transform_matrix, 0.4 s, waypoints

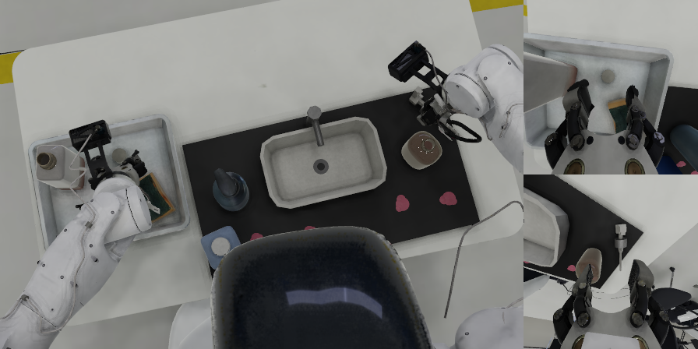R 419 -359 125, 9 6 -99, 55 -84 0, 67. L 421 266 68, 54 10 -84, 18 -98 0, 61. Camera 160 20 1348, 15 -2 -99, -16 -99 0
right matrix: 0.830 0.550 0.094 0.419 0.547 -0.835 0.057 -0.359 0.110 0.004 -0.994 0.125; gripper: 0.067
left matrix: 0.823 0.180 0.538 0.421 0.150 -0.984 0.101 0.266 0.547 -0.002 -0.837 0.068; gripper: 0.061

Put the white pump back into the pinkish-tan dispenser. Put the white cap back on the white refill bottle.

right matrix: 0.799 0.589 -0.118 0.448 0.583 -0.808 -0.084 -0.367 -0.145 -0.002 -0.989 0.082; gripper: 0.062
left matrix: 0.825 0.184 0.534 0.419 0.154 -0.983 0.100 0.266 0.543 -0.001 -0.840 0.066; gripper: 0.060
